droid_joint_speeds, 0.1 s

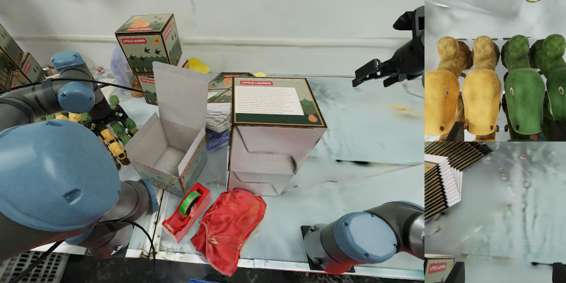R joints -72 -55 -112 -78 84 14, 376 -435 420, 46 2 -89, 4 -100 0, 87. L joints -60 -71 -128 -73 91 -14, 346 435 182, 0 0 -100, 69 -72 0, 88. Camera -118 0 756, 61 4 -79, 6 -100 -1

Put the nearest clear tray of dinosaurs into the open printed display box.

[0.00, 0.00, 0.00, 0.00, 0.00, 0.00, 0.01, 0.00, -0.01, -0.05, 0.06, 0.00, 0.00, 0.00]
